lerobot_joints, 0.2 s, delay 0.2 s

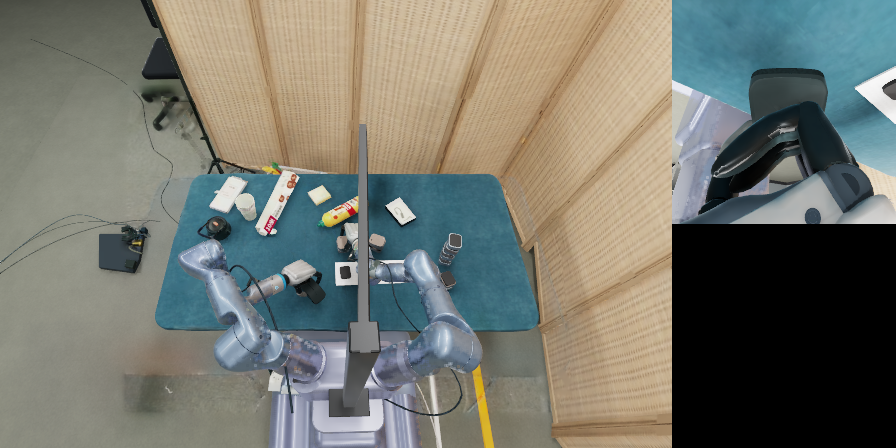R joints 75 -115 21 -52 -5 46 -35, 497 22 37, -8 65 -76, 99 12 -1, 57, tips -25 92 116, -40 139 132, -35 80 77, -48 80 63, -63 77 56. L joints -59 -82 25 -98 72 66 2, 285 133 80, -40 -42 -81, 73 -69 0, 46, tips 14 95 112, 33 135 133, 34 76 83, 44 79 65, 61 78 58. Camera -173 17 1266, 52 3 -85, 4 -100 -1
{"right_j1.pos": 75.4, "right_j2.pos": -114.6, "right_j3.pos": 20.5, "right_j4.pos": -52.0, "right_j5.pos": -4.6, "right_j6.pos": 46.5, "right_j7.pos": -35.4, "right_grip.pos": 54, "right_thumb_x.pos": -24.8, "right_thumb_y.pos": 92.0, "right_thumb_z.pos": 116.3, "right_index_x.pos": -39.6, "right_index_y.pos": 138.7, "right_index_z.pos": 131.7, "right_middle_x.pos": -35.1, "right_middle_y.pos": 80.0, "right_middle_z.pos": 77.0, "right_ring_x.pos": -47.6, "right_ring_y.pos": 80.2, "right_ring_z.pos": 63.0, "right_little_x.pos": -63.3, "right_little_y.pos": 76.5, "right_little_z.pos": 56.3, "left_j1.pos": -58.9, "left_j2.pos": -81.5, "left_j3.pos": 25.3, "left_j4.pos": -97.8, "left_j5.pos": 72.2, "left_j6.pos": 66.0, "left_j7.pos": 2.1, "left_grip.pos": 45, "left_thumb_x.pos": 14.1, "left_thumb_y.pos": 94.6, "left_thumb_z.pos": 112.5, "left_index_x.pos": 32.9, "left_index_y.pos": 134.7, "left_index_z.pos": 133.1, "left_middle_x.pos": 34.2, "left_middle_y.pos": 76.1, "left_middle_z.pos": 82.8, "left_ring_x.pos": 43.9, "left_ring_y.pos": 79.2, "left_ring_z.pos": 65.3, "left_little_x.pos": 60.8, "left_little_y.pos": 77.7, "left_little_z.pos": 58.3}

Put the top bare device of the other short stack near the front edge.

{"right_j1.pos": 70.2, "right_j2.pos": -103.9, "right_j3.pos": 17.5, "right_j4.pos": -74.5, "right_j5.pos": -11.0, "right_j6.pos": 52.5, "right_j7.pos": -34.6, "right_grip.pos": 37, "right_thumb_x.pos": -24.9, "right_thumb_y.pos": 91.6, "right_thumb_z.pos": 116.7, "right_index_x.pos": -39.6, "right_index_y.pos": 139.0, "right_index_z.pos": 131.7, "right_middle_x.pos": -35.1, "right_middle_y.pos": 80.0, "right_middle_z.pos": 77.0, "right_ring_x.pos": -47.6, "right_ring_y.pos": 80.2, "right_ring_z.pos": 63.0, "right_little_x.pos": -63.3, "right_little_y.pos": 76.5, "right_little_z.pos": 56.3, "left_j1.pos": -58.9, "left_j2.pos": -81.5, "left_j3.pos": 25.3, "left_j4.pos": -97.8, "left_j5.pos": 72.2, "left_j6.pos": 66.0, "left_j7.pos": 2.1, "left_grip.pos": 29, "left_thumb_x.pos": 14.2, "left_thumb_y.pos": 94.4, "left_thumb_z.pos": 112.7, "left_index_x.pos": 32.9, "left_index_y.pos": 134.1, "left_index_z.pos": 133.0, "left_middle_x.pos": 34.2, "left_middle_y.pos": 76.1, "left_middle_z.pos": 82.8, "left_ring_x.pos": 43.9, "left_ring_y.pos": 79.2, "left_ring_z.pos": 65.3, "left_little_x.pos": 60.8, "left_little_y.pos": 77.7, "left_little_z.pos": 58.3}
